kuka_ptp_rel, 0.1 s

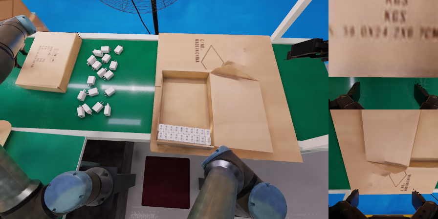R joints 46 -127 111 -95 -70 -40, 377 -356 427, 48 2 -87, -1 100 2, 88. L joints 119 -40 63 -119 -81 -60, 619 854 41, 0 18 -98, -100 -2 0, 88. Camera 70 -6 778, 37 4 -93, 6 -100 -2

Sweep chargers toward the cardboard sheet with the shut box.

L: PTP_REL {A1 -0.44, A2 -0.52, A3 1.22, A4 -0.59, A5 0.04, A6 -0.45}
